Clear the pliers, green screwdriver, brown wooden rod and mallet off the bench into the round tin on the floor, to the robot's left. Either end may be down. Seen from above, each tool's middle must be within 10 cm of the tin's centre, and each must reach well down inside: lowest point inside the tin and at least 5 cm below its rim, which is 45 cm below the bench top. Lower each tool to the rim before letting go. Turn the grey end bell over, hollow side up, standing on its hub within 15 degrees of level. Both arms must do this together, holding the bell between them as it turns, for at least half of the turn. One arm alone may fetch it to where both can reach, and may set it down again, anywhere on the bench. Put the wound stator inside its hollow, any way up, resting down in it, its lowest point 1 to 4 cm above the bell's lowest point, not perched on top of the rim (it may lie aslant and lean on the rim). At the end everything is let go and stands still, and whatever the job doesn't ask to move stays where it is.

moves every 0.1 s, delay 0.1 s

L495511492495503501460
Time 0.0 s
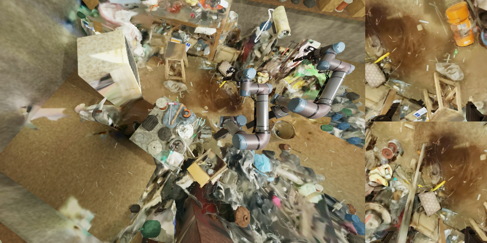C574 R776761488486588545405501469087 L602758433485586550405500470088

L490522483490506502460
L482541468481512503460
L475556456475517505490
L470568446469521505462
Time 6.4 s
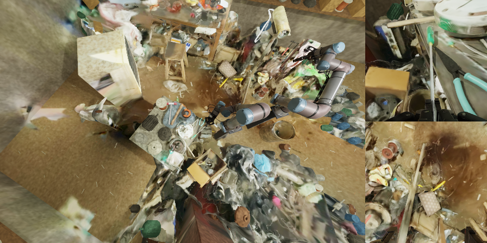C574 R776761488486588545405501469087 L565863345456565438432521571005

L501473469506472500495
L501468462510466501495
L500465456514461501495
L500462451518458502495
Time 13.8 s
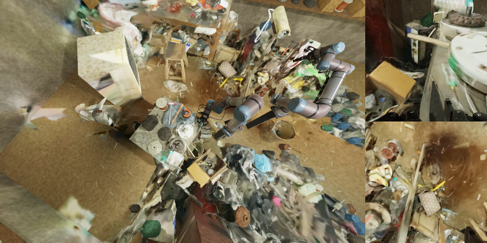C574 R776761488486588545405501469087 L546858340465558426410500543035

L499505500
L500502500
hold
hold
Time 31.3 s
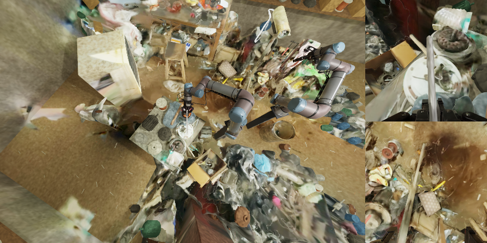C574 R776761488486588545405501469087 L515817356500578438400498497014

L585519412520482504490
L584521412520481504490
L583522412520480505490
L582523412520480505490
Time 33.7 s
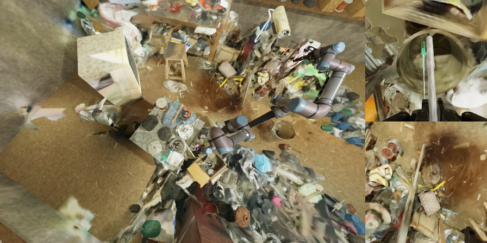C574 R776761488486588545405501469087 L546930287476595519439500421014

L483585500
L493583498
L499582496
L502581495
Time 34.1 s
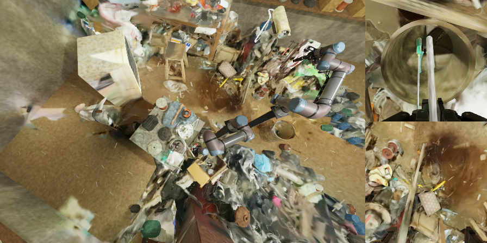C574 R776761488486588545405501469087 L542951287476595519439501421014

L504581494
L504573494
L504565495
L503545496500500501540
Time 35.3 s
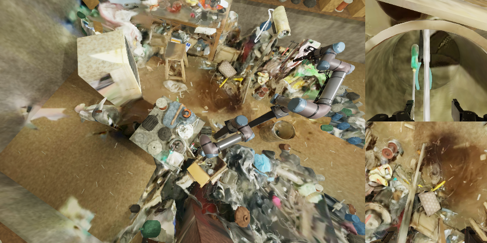C574 R776761488486588545405501469087 L543977285476595519439500421054

L504485500
L508471501
L513446502499500499500
L516425502
L521407504498500498500
L524395504498500498500
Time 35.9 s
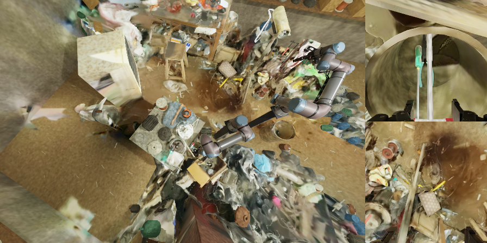C574 R776761488486588545405501469087 L546964286477595518439501421054

L524386506496503497500
L525381508494506495500
L523376510492510493500
L521373512489513492500
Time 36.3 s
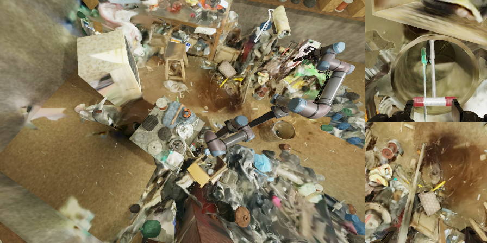C574 R776761488486588545405501469087 L552937287480597516437500422054

L520371513488516491500
L519370514486518490500
L519370514486519489500
L519370514485519489500
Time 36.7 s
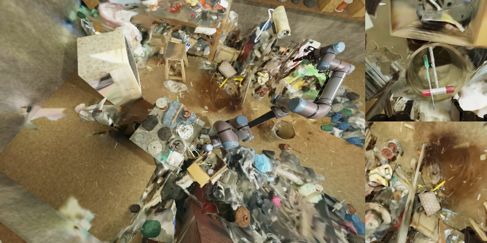C574 R776761488486588545405501469087 L556905290490599507427498432054

L520369514485519489500
L520369514485519489500
L518370517485520489500
L516370521485520489500
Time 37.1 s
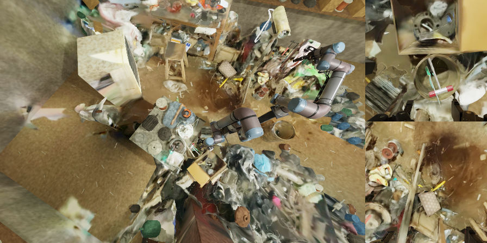C574 R776761488486588545405501469087 L560874293500600496417498444054

L506376535483522490500
L498382549481523491500
L485399569479523492500
L474414584478523494500
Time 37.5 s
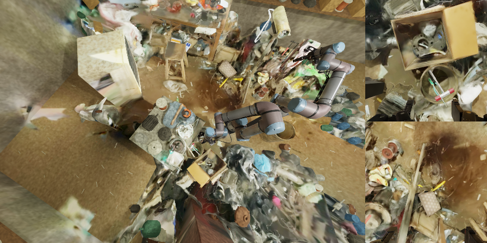C574 R776761488486588545405501469087 L560845302507598481408499461054

L464431597478523496500
L457443605478523497500
L453451610479523498500
L450456613479523498500
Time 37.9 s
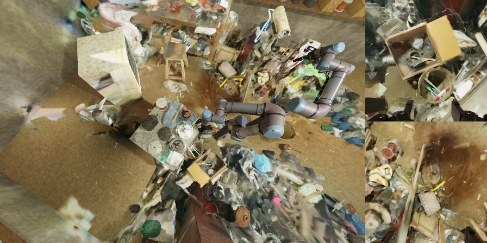C574 R776761488486588545405501469087 L551829325505592462402497480054

L449460615479523498500
L448462616479523498500
L444471616478523498500
L440478615477524497500
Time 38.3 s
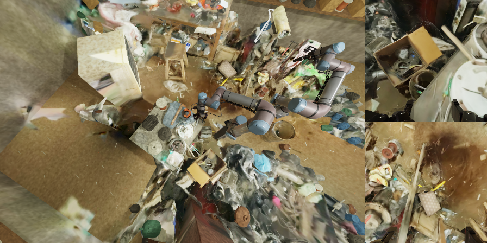C574 R776761488486588545405501469087 L538819353498584446400498499054

L437492608476524497500
L434503602476525496500
L432516594476524496500
L431527587477524495500
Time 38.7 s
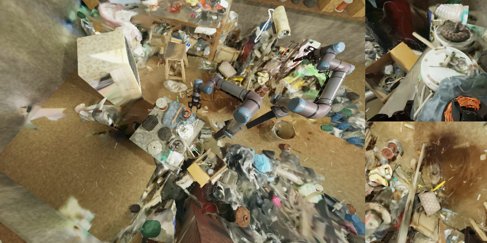C574 R776761488486588545405501469087 L523817378488572432402502519054

L431535578478524495500
L433541571478523495500
L442539558482520496500
L451535547484516496500
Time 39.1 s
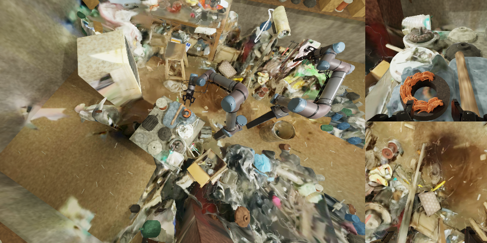C574 R776761488486588545405501469087 L506826396477559423408512537054

L467525532489511497500
L479516520493507498500
L489509511496504499500
L495504506
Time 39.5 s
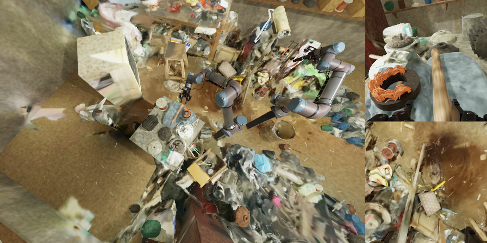C574 R776761488486588545405501469087 L498831403471553420412517543054

L498502503
L499501502
hold
hold
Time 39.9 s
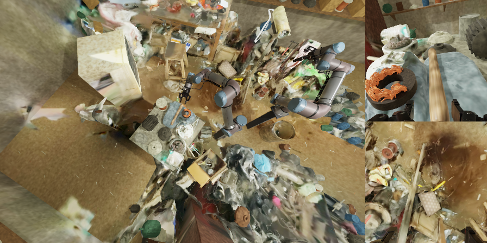C574 R776761488486588545405501469087 L498832404470552420412518544054

hold
L496508494
L492517486
L488525481501499500500
L486530476
L489529480
L491526484
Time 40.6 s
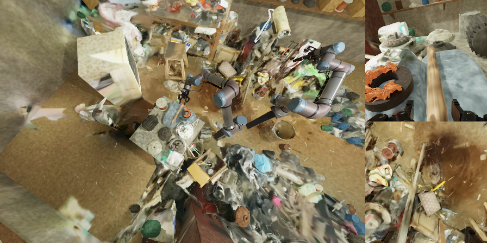C574 R776761488486588545405501469087 L495838400471552420412517544054

L495523489
L497521493
L499516496500500500460
L500511498500500500460
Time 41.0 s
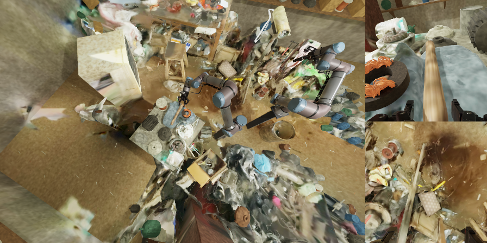C574 R776761488486588545405501469087 L494843398471553420412517544054

L500507498500500500460
L500504498
L500502499500500500460
L500501499500500500465
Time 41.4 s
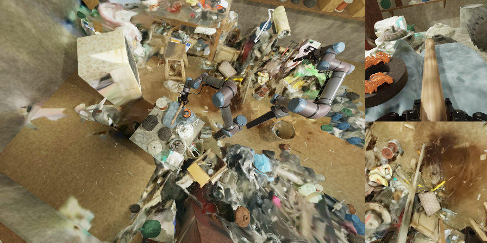C574 R776761488486588545405501469087 L493844398471553420412517544035

L500501499500500500465
L500501499500500500465
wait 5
L498490502
L495480505
L494465506
L492453508
